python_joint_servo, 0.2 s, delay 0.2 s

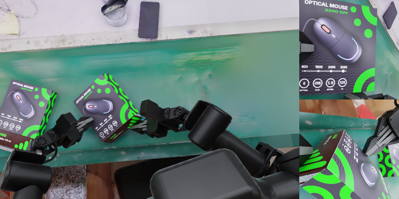R joints 7 -15 38 -127 5 62 39, 251 77 61, 12 76 -64, 88 -38 -28, 0. L joints 25 52 2 -121 12 24 -49, 320 230 73, 27 -66 -70, -92 -38 -1, 0. Camera 158 56 1080, 17 -5 -98, -29 -96 0
right.servo_j([0.120, -0.269, 0.656, -2.216, 0.094, 1.078, 0.679])
right.gripper.move(0.000)
left.servo_j([0.441, 0.912, 0.031, -2.110, 0.205, 0.412, -0.852])
left.gripper.move(0.000)

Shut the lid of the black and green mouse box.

right.servo_j([0.046, -0.270, 0.669, -2.171, 0.016, 1.086, 0.636])
left.servo_j([0.446, 0.912, 0.025, -2.103, 0.198, 0.423, -0.845])
